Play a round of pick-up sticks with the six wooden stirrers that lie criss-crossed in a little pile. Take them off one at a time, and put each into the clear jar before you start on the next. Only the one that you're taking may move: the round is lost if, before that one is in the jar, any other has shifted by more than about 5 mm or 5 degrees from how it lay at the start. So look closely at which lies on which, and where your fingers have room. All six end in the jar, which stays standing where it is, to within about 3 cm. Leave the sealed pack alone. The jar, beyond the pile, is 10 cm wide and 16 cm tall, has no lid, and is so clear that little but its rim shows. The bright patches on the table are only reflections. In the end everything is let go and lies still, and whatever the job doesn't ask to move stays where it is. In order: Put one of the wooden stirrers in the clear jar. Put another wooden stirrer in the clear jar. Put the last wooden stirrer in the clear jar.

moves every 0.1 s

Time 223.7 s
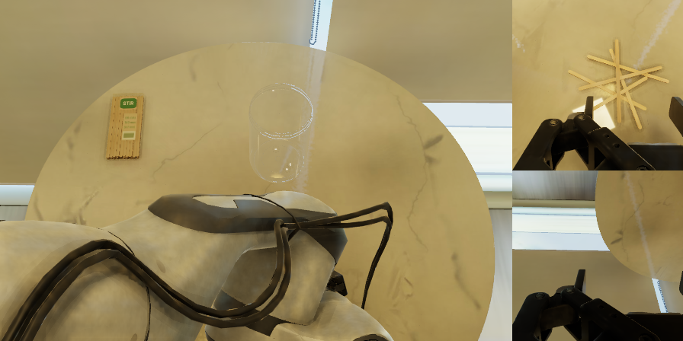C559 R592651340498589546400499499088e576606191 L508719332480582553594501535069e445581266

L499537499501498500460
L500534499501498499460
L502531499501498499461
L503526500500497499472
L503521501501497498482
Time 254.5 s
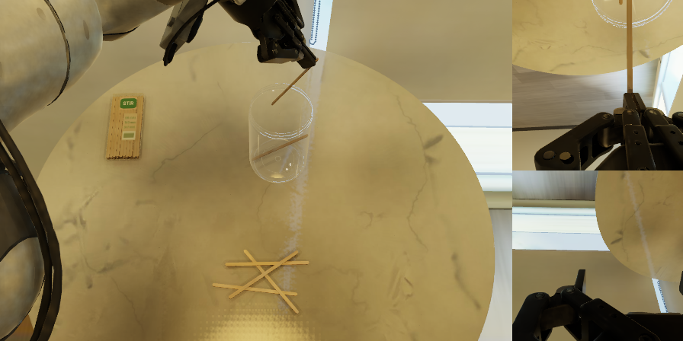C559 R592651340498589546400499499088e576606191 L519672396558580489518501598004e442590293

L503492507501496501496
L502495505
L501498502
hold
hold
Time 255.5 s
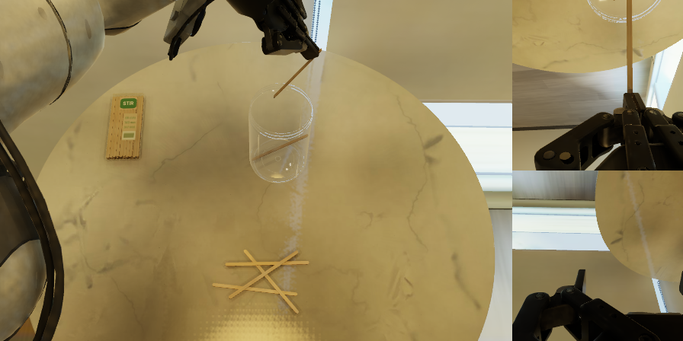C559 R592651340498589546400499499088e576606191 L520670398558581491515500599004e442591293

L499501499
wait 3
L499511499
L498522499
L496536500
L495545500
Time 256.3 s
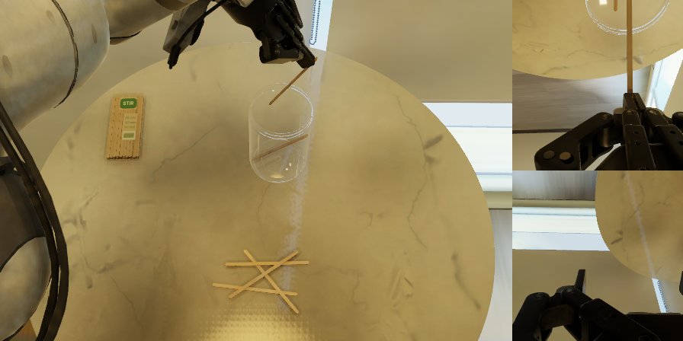C559 R592651340498589546400499499088e576606191 L519676398557582491514501599004e443591294

L496536500
L496536500501502497496
L496535500501501496496
L495533501501501496496
L494538501501501496496
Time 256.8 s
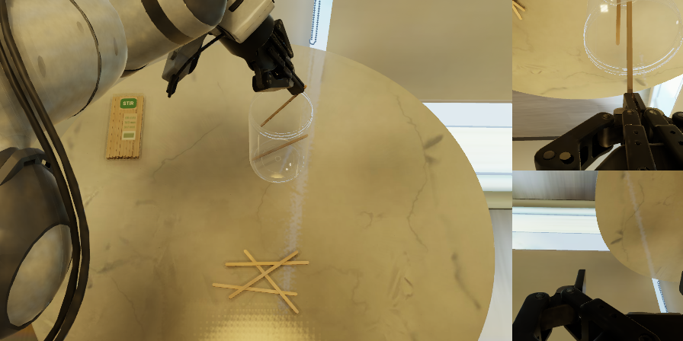C559 R592651340498589546400499499088e576606191 L516692398555583491514502599004e445594297

L494541502501501496496
L497530502501501495496
L499527501501501495496
L501524501501501495496
L502520501501501495496
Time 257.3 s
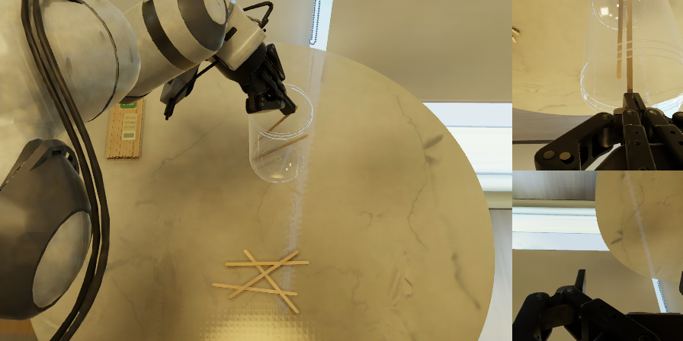C559 R592651340498589546400499499088e576606191 L514705398555583491514502599004e446597301

L503518501501501495496
L503511501501501495514
L504504501501501495513
L504499501501501495512
L504496501501501495500
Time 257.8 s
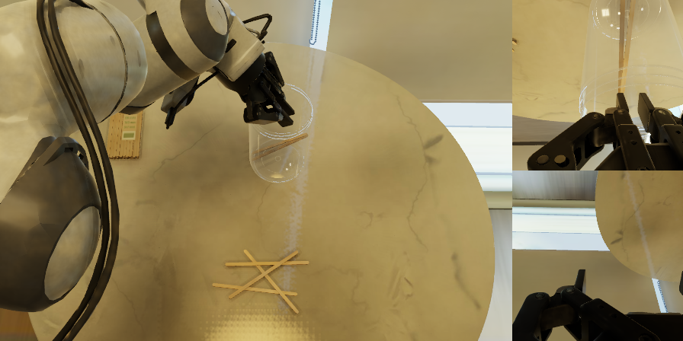C559 R592651340498589546400499499088e576606191 L513710398555583490515502599017e447599303

L504495501501500495500
L504495501501500495500
L503496501501500496500
L502497500
hold
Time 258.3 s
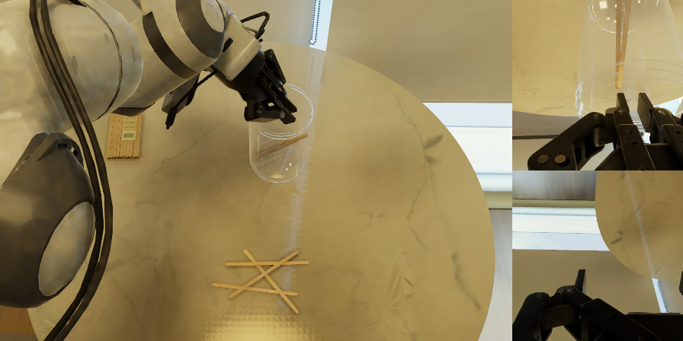C559 R592651340498589546400499499088e576606191 L514709399558581491515501599017e446599303

hold
hold
L497489497
L494479497
L492466488501498503500
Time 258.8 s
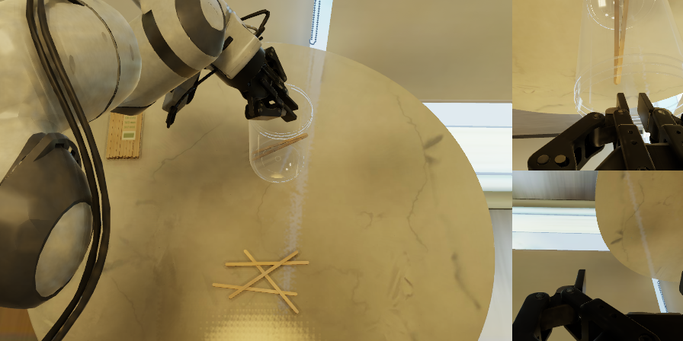C559 R592651340498589546400499499088e576606191 L515706399559580492515499599017e446598302

L489457478500496507500
L489461465500492514500
L490469457500488520500
L493482452500485523500
L494493449499483524500
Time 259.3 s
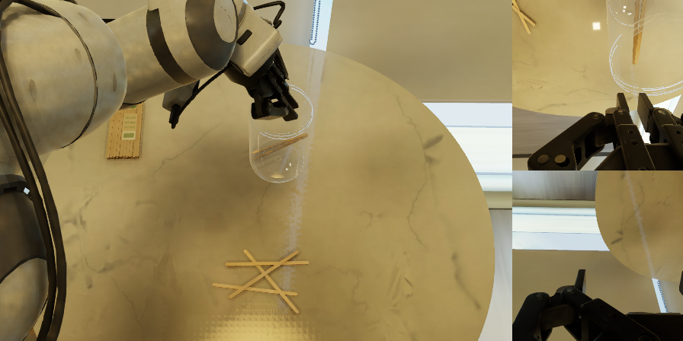C559 R592651340498589546400499499088e576606191 L514695389546589498505500600017e444589290

L494503451499482525500
L492509455498482525500
L492514459498481525500
L493516463498481524500
L494520467498481524500
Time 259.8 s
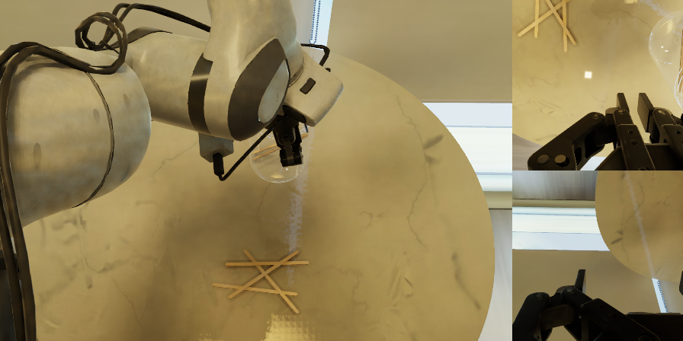C559 R592651340498589546400499499088e576606191 L515700372518598501486502599017e445585281

L494522469497481524500
L494524472495481525500
L494527475494481525500
L495530481493482525500
L497532487493482526500
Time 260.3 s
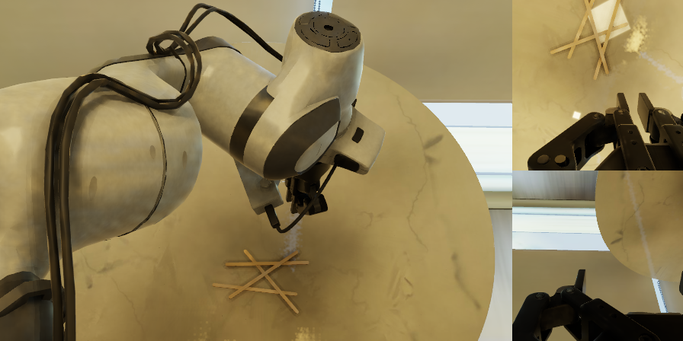C559 R592651340498589546400499499088e576606191 L515710357494600494466504594017e451588281

L498534492492482526500
L499535496492482527500
L500537500492482526500
L500538502491483526500
L501538506494487521500
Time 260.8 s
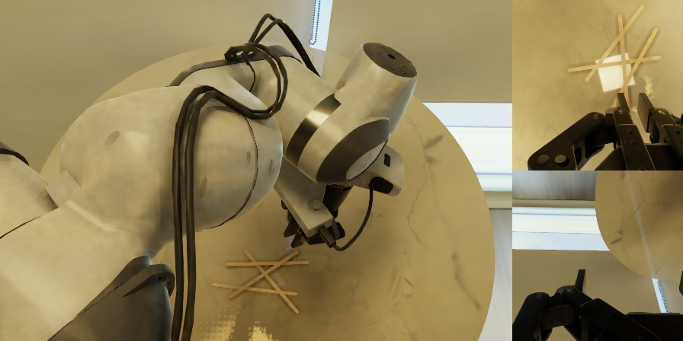C559 R592651340498589546400499499088e576606191 L515724350471593477448505585017e464598289

L502535508497491516500
L502529508499494511500
L502521507499495509500
L501511506500496507500
L501507506500496506500
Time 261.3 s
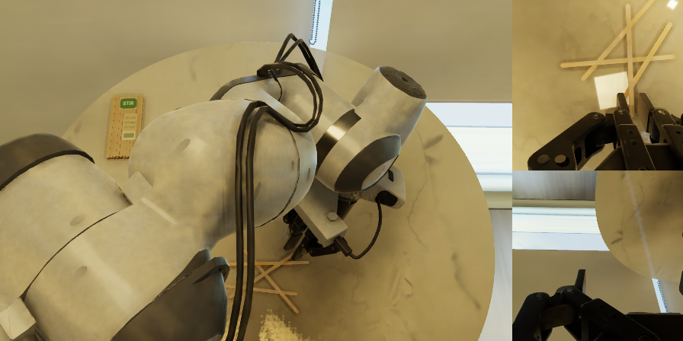C559 R592651340498589546400499499088e576606191 L515735350465590473444503583017e472608294

L500505506501497505500
L500505506501497505500
L499506506501497505500
L500507507502497505500
L500508507502497504500
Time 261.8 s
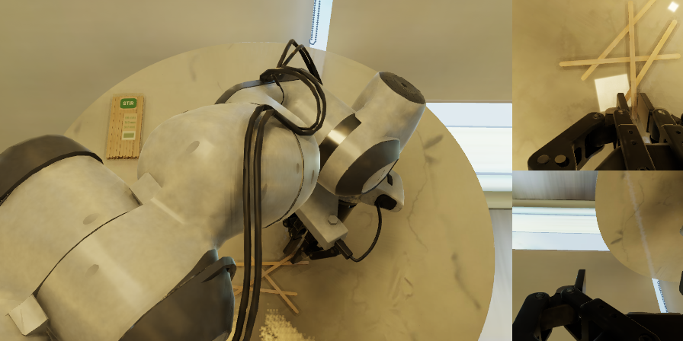C559 R592651340498589546400499499088e576606191 L515738350464589472443503582017e473609295

L500506507502498504500
L501504508502498504500
L502501509502498503500
L502500509503498503500
L502499509503498503500
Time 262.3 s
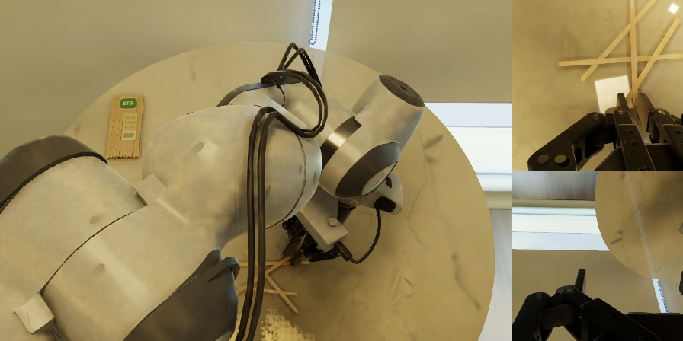C559 R592651340498589546400499499088e576606191 L515739350464589471443503582017e473610296

L501500508503498503500
L501500507502498503500
L500500505501499503500
L499500502
hold
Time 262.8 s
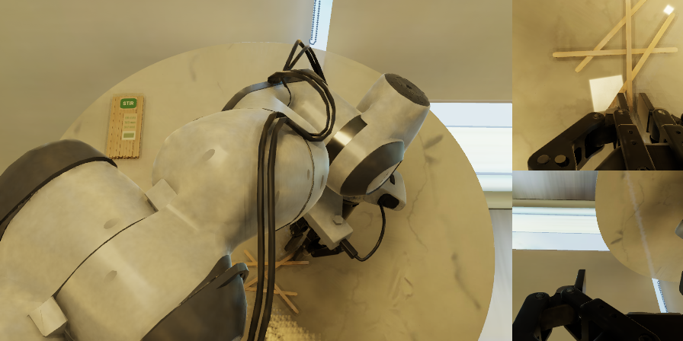C559 R592651340498589546400499499088e576606191 L516740352462589473442500581017e475612296

L498498499
L498498499
L499498499
hold
hold
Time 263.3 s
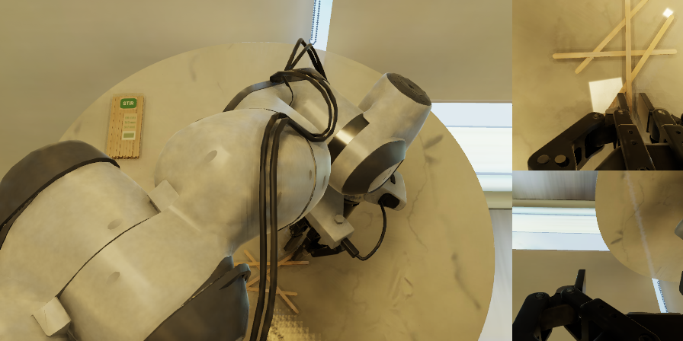C559 R592651340498589546400499499088e576606191 L515739352461588472441500581017e475613296

hold
L500501500
L500503500
L500503500
L500503500
L500503500
L500502501
L500502501
hold
L501502501
L501502501
L501503502
L502503502
L502504502
L502504502
L501504501
L501503501
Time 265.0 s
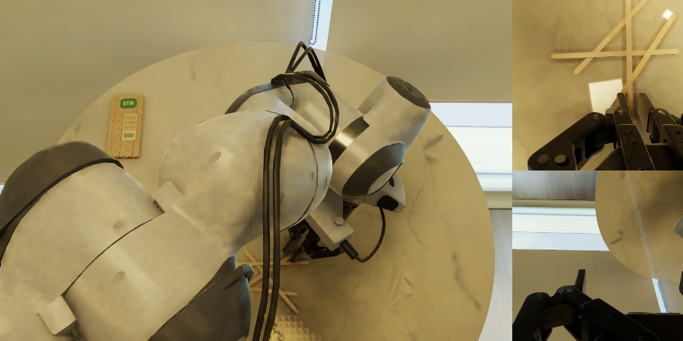C559 R592651340498589546400499499088e576606191 L515741352461588472441500581017e476613296

L501502501
hold
hold
hold
hold
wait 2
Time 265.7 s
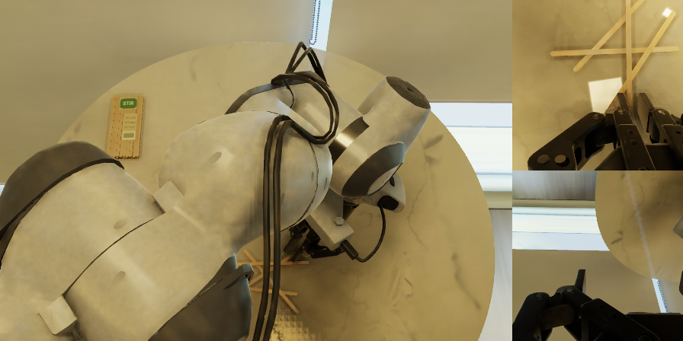C559 R592651340498589546400499499088e576606191 L515741352462588473442500581017e476613296

hold
hold
L499501498
L499501498
L499501498
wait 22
L501500500
L501499500
hold
hold
hold
hold
hold
hold
hold
hold
L500500500500500500483
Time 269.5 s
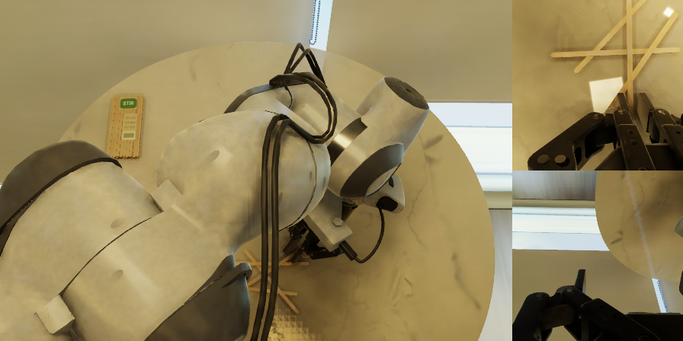C559 R592651340498589546400499499088e576606191 L515741352462588472442500581015e475613296

L500500501500500500483
L500500501500500500486
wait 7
L500494500
L500488500
L500475500
